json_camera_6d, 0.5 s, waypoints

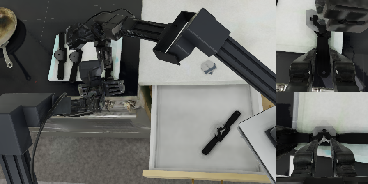R -116 -115 934, -13 39 91, -10 -92 38, 22. L -109 -47 929, 7 -44 89, 99 -10 -13, 24. Camera 850, -16 -35 -92
{"right": {"position": [-0.116, -0.115, 0.934], "rotation": [-0.987, 0.043, -0.157, -0.101, -0.918, 0.384], "gripper": 0.022}, "left": {"position": [-0.109, -0.047, 0.929], "rotation": [-0.144, -0.892, -0.428, 0.987, -0.097, -0.129], "gripper": 0.024}}

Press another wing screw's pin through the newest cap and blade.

{"right": {"position": [-0.117, -0.113, 0.940], "rotation": [-0.987, 0.046, -0.155, -0.103, -0.917, 0.385], "gripper": 0.013}, "left": {"position": [-0.108, -0.047, 0.929], "rotation": [-0.149, -0.895, -0.420, 0.986, -0.104, -0.129], "gripper": 0.012}}
